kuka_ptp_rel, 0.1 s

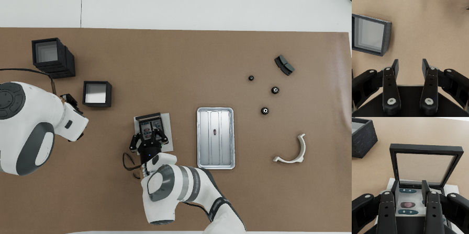R joints 62 28 -15 -113 -111 151 140, 518 95 45, 83 20 -51, 25 -97 2, 38. L joints -5 -3 -11 -125 1 126 63, 526 297 151, 3 1 -100, -97 -23 -3, 44. Camera 427 7 886, 15 -3 -99, 0 -100 3

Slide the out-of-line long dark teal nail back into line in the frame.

R: PTP_REL {A1 -0.02, A2 0.02, A3 0.02, A4 0.03, A5 0.09, A6 0.09, A7 0.06}
R: GRIP(37.2)
L: GRIP(44.0)
